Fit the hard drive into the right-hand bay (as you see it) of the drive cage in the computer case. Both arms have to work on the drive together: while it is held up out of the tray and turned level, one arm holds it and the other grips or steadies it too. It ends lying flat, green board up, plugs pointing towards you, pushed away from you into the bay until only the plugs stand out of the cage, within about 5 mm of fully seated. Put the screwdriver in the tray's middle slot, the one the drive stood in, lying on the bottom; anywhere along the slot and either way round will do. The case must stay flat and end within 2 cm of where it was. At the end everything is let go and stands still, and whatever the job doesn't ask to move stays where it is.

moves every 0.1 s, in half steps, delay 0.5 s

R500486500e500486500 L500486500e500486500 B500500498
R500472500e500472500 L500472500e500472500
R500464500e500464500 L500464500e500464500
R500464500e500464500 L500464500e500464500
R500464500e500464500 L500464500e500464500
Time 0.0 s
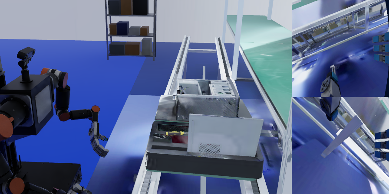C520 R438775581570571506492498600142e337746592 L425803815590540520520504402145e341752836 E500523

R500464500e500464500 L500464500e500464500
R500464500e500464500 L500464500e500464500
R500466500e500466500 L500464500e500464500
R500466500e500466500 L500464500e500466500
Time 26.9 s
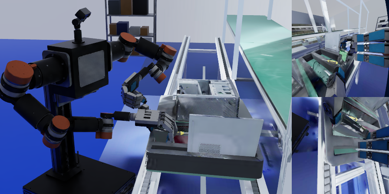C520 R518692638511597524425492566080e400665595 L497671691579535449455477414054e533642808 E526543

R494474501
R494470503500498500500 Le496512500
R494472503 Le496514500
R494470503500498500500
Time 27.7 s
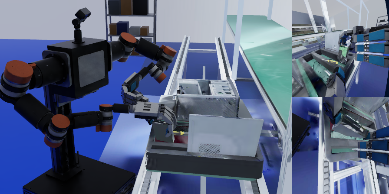C520 R517681638510597522425493565079e401662592 L497671691579535449455477414054e532643808 E526543

R481486514498496500500 L487510487498498496500
R479486516498494500500 L483512483497502494500
R481486514498496502500 L485510483497502494500
R481484514496496502500 L485510485498500496500
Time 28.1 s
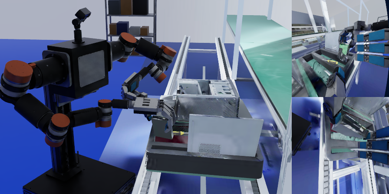C520 R516676638510597521424494565079e402661591 L497671691579535449455477414054e532644807 E526543

R481484514496494500500 L483510483498500496500
R481484514496494500500e494508504 L483510483497500494500
R487488509e495510508 L489506489
R485492513500498502500 L489506489498500496500e491518489
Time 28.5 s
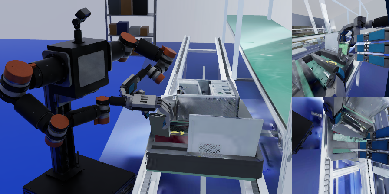C520 R512673640508598519422494562079e401662591 L494674688580531449454477414054e531645804 E526543

R479492516496496502500 L487510485496500496500e489520485
R477490518496494500500 L483510483496500496500
R479490516496494500500 L483512485498500496500
R479490516496494502500 L485508483497502494500
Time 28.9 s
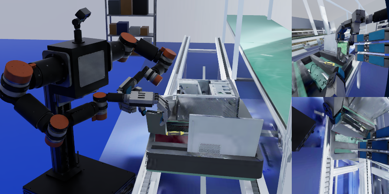C520 R508670643507598516420496560079e401662590 L491676685581527448453477415054e530646800 E526543

R479490516496496502500e497508508 L485510483497500494500
R479490516496496500500e495510510 L485510485
R483494515 L487506487498500496500
R487494511498496500500 L489506489
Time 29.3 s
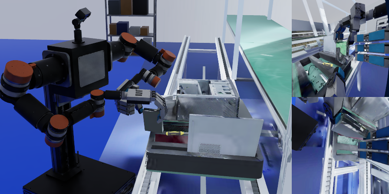C520 R503669647505599513417497556079e401663591 L487678681582522447452476415054e529648796 E526543

R485494511498496502500 L489506489498500496500
R485494511498496502500 L489506489
R487494511 L491506491498502498500
R489494509498498500500e497508510 L491506493498500498500
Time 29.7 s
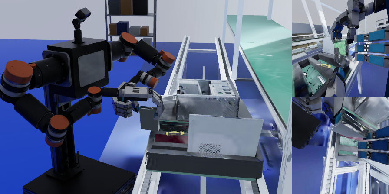C520 R499667649504599511416498554079e401663591 L485680678583519447452476416054e527650792 E526543

R491494509498496500500e497508510 L491506493500500498500
R491496509 L493502493
R493496507498498500500 L496504494500500498500e492512495
R493496507 L496504494e490514495
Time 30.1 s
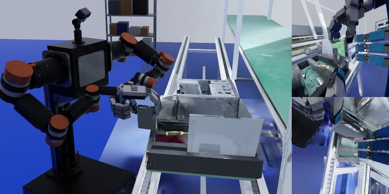C520 R496666651503600509415498552079e401663592 L483681676583516447451476416054e525651790 E526543

R492496505 L494502495
R494498504498498500500 L496502494498500498500
R494498504 L496502494
R494496504 L496504496
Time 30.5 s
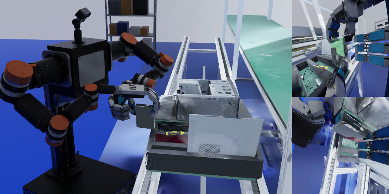C520 R495665653502600507414498551079e401664593 L481683675583515447450477416053e524653789 E526543

R496496504 L498502496
R496498504500498502500e497508510 L498502498
R496498502e497508510 L496502498500500498500
R496498504 L498500496
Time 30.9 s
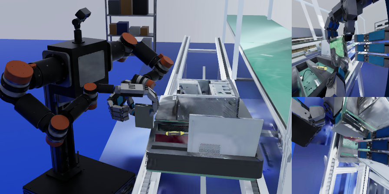C520 R493665654502600506413499550079e401664593 L481683674583513446450476417053e523654788 E526543

R496498504 L498500496
R496498504498498500500 L498500496
R496498502 L498500496
R496496502 L498502498498498498500
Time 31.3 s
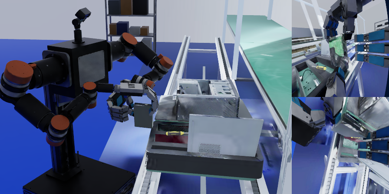C520 R493665654501600506413498549079e401664594 L480684673583513446450477417053e522655788 E526543

R496498502 L498502498
R496498504 L496500496e503490494
R496498504 L498500496e505486492
R496498502
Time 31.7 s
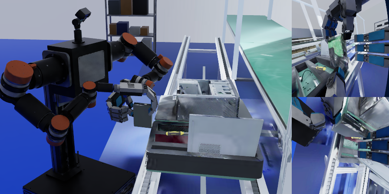C520 R492664655501600506413498548079e401664594 L479684673583513446450477417053e522655787 E526543

hold
hold
hold
hold
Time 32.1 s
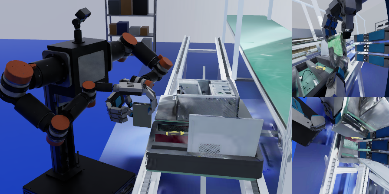C520 R491664655501600505413498548079e401664595 L479684672584512447450476417053e522655786 E526543

L512502497496502500500
L522504494494502503500
L528510494494500503500
L528508494494500503500
L526514498497498506500
L528510496495498506500
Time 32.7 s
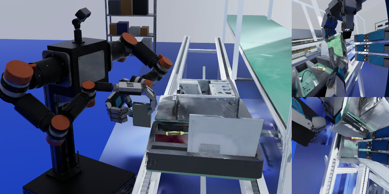C520 R491664656501600506413498548079e401665595 L479684671583511446449474418053e522655786 E526543

L520508496496500504500
L520506496498498504500
L524504496
L524504496498500502500
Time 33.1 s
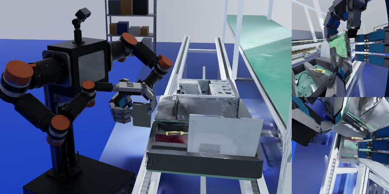C520 R491664656501600506413498548079e401665595 L485685670583508445449470419055e521658790 E526543

L522502496e487518509
L520502496
L518500496498500500500
L514500497
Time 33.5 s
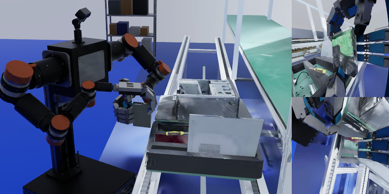C520 R491664656501600506413498548079e401665595 L490686669583509445450467420054e516666794 E526543

L512502499
L512500499
L512500497
L512500497
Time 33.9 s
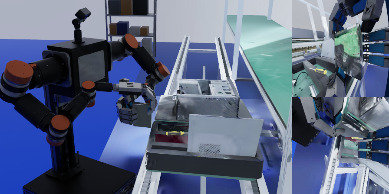C520 R491664656501600506413498548079e401665595 L494686668583508444450466421054e514668795 E526543

L510500499
L510500499
L508500499
L508500499
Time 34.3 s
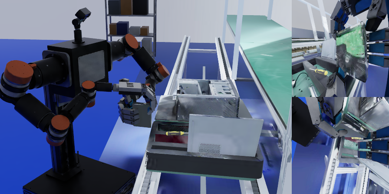C520 R491664656501600506413498548079e401665595 L496687668583508444450466421054e514669796 E526543

L508500497
L506500497
L506500499
L506500499
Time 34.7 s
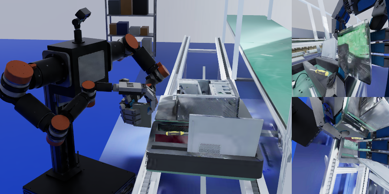C520 R491664656501600506413498548079e401665595 L498686667583508444450465421054e514669796 E526543

L506500499
L504500500
L504500500
L506500499
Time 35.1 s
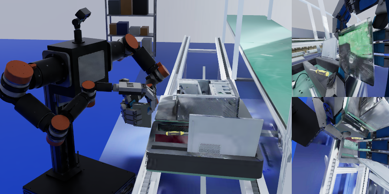C520 R491664656501600506413498548079e401665595 L500687667583508444450465421054e514669796 E526543

L506498499
L506498499
L506500499
L506500499
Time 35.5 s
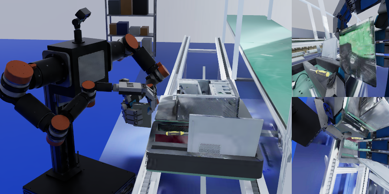C520 R491664656501600506413498548079e401665595 L500687667583508444450465421054e514669796 E526543

hold
hold
hold
hold
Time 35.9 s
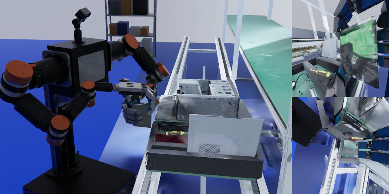C520 R491664656501600506413498548079e401665595 L501687667583508444450465421054e514669795 E526543

R501504506504498498500 L503500512508500497500
R501508512508500495500 L506500524516500497500
R501512510510502497500 L508496525515500493500
R499510510510500497500 L508496521513500493500
R501510510510498497500 L506498522515500493500
R503512510512498497500 L506498526518498494500
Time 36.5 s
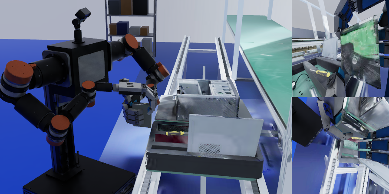C520 R491664656502600507412498548079e400666595 L502687668583510445450468419054e516666796 E526543

R503512510512498497500 L506496526518498494500
R501512508508498499500e492504495 L506496522516500495500
R501512510510500499500e494504495 L506494522515500493500
R503512512512498497500 L504496524518498494500
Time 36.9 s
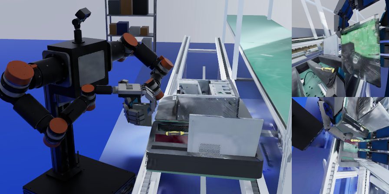C520 R491666659505599516412497547079e396670596 L503687674584515447450481415054e525654796 E526543

R503514512512498499500 L504496524520500494500e507470489
R503512508508500499500 L504496520516500495500e501494494
R503512510508498497500 L504494520514498497500
R503514512512498497500 L504496524518498494500
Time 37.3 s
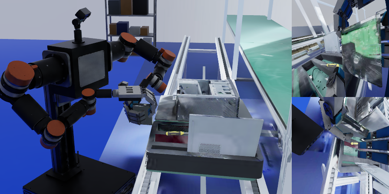C520 R491669662506597525411494546079e393672596 L504687679585520451451495413054e530643794 E526543

R503516512512498499500 L506496524520498494500
R503514510508498499500e494502497 L504496518514500497500e495506490
R503514510510498499500e494502499 L504494518514500497500e493518491
R503516512512498497500 L502496524520498496500
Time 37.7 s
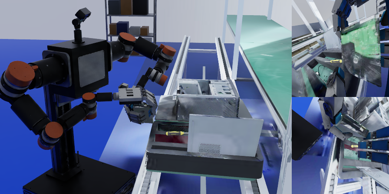C520 R492671664507594533410492544080e390675597 L505687685586524455452508413054e532637791 E526543

R503518514512500497500 L504494524522498494500
R503514510508500499500 L503496516514500497500e493508485
R503514512508498499500e498502502 L501496516514500497500e491520485
R505516516512498499500e496502502 L502498524520496498500
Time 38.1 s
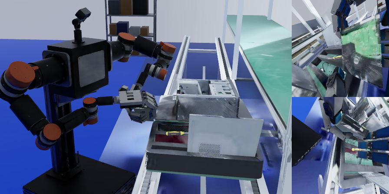C520 R493674667508591541409489541080e387677598 L506687690587527459453521414055e532634788 E526543

R505518516512498499500 L504496524522498496500
R503512510506498499500 L501496514512500497500
R503514512508500499500 L501496514512498497500e488520481
R504518518512498497500 L504496522520498496500e482522471
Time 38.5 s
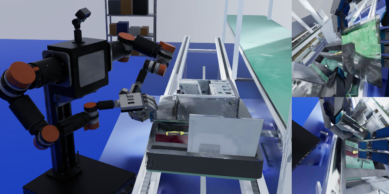C520 R493677670509587549409487539080e385679600 L506686695588530464455534417054e531633785 E526543

R504522518512498497500e504498500 L500496524522498498500
R505514510506500499500 L499496514514500499500
R505514512506498499500 L501496512514500499500e486514479
R506516518512498499500 L502496520518498496500e480518472
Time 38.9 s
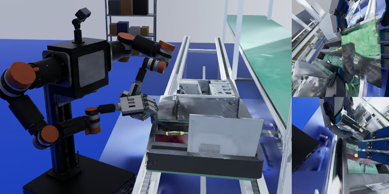C520 R494679673509583555408485537080e384680601 L507686698590531469457544421054e529631781 E526543

R505518516510498497500 L500498518518498498500
R503514514506498498500 L501498514514500499500
R503514512506500499500 L501496512512498497500
R503514514508500499500 L501496512514498497500e478522476
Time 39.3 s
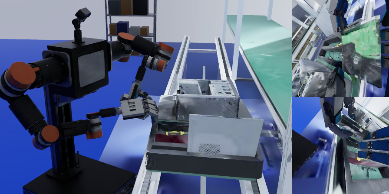C520 R495683677509577563408483534080e385680602 L508685703591534475459557429055e526633775 E526543

R503514512506498499500e516488497 L501498512514500499500e476530476
R503510512506498499500e516488497 L497500510510498501500
R503510510 L499498508508498499500
R503510508504500498500 L501498508508500499500
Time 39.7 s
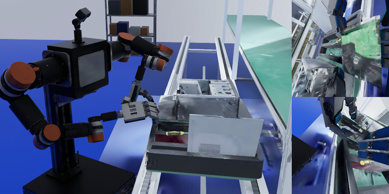C520 R496685680509573568407482532080e387679602 L508685706591535480461564434055e523635771 E526543

R503506506 L501498506506500499500e483522485
R503506506502500500500 L501498506506500499500e479528486
R501506508 L496500504506500499500
R501506506502498500500 L498500504506500499500
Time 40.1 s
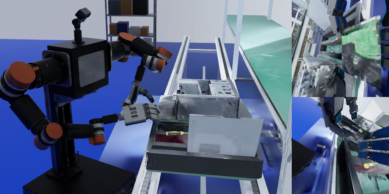C520 R496688682509570571407481531080e389678603 L508685709592536484462570440055e520637767 E526543

R503506506504498500500e512492499 L500498504506500499500
R503506506 L500498504e487512491
R501506506502500500500 L500498504504500500500e485518491
R500504504 L498500502
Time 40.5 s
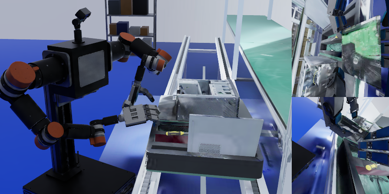C520 R496689684509567574406480530080e390677604 L509685711592536486463574444055e517640765 E526543

R500504504 L500500502504500500500
R500504504502500500500 L500500504
R500502504 L500498502504500500500
R502504504e510492499 L500498502e487510491
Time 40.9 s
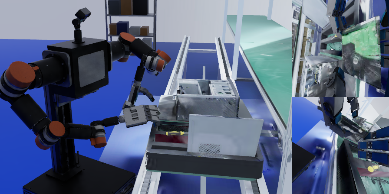C520 R497690685509565575406480529080e391677605 L509684712592536487463576446055e516640763 E526543

R502504504502500500500e512492497 L500498502502500500500e487512493
R500504504 L498500502502498500500
R500504502502498500500 L500500502504500500500
R500504504 L500500502
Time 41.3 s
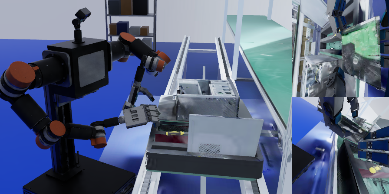C520 R497691686509564576406480528080e392676606 L509684712593536489463578449055e514641762 E526543

R502504504 L500498502504500500500
R500502504502500500500 L500498504
R500502502
hold
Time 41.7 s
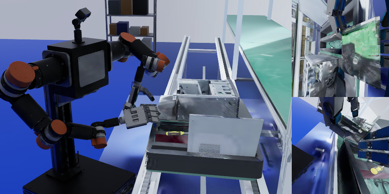C520 R497691687509563578406479527080e393675606 L509684713593536490464579450055e513642761 E526543

hold
hold
hold
R500500500498500500539
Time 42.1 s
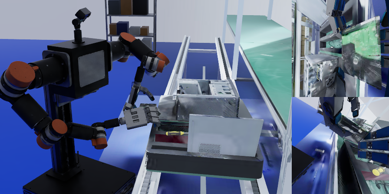C520 R497692687509561578406479527080e393675607 L509684714593536491464580452055e512642761 E526543

R500500500498500500539
R500500500500500500515
hold
hold
hold
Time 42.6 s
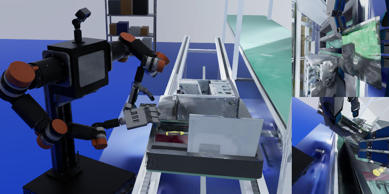C520 R497692687508562578406479527102e393675607 L509684714593536490464580452054e512642761 E526543

R499496488500500500506
R498492478500500500506
R498492472
R496492472
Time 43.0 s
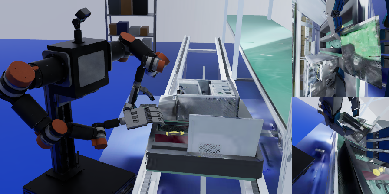C520 R497692687508562578406479527111e393675605 L509684714593536490464580452054e512642761 E526543

R496492472
R498494478
R496494478500500500505
R494494476
R496494472
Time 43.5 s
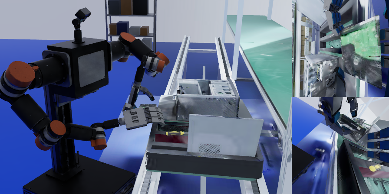C520 R496690682508562578406479527114e392675602 L509684714593536490464580452054e512642761 E526543

R494492472
R494492472
R494492472
R496496482
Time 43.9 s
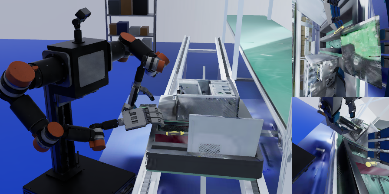C520 R495689677508562578406479527118e390675596 L509684714593536490464580452054e512642761 E526543

R497496484
R492494479
R490494473
R492494473
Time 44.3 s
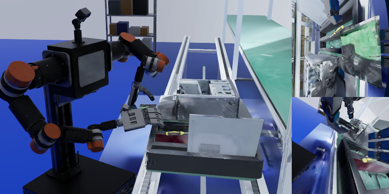C520 R494687672508562578406479527118e388674592 L509684714593536490464580452054e512642761 E526543

R492492475
R492492475
R492494473
R492496481
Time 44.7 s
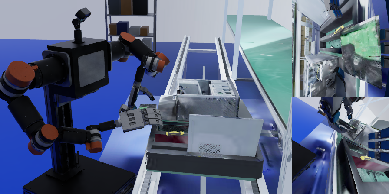C520 R492686667508562578406479527118e386674588 L509684714593536490464580452054e512642761 E526543

R492494481500500498505
R492492477500500498505
R492494475
R490494475
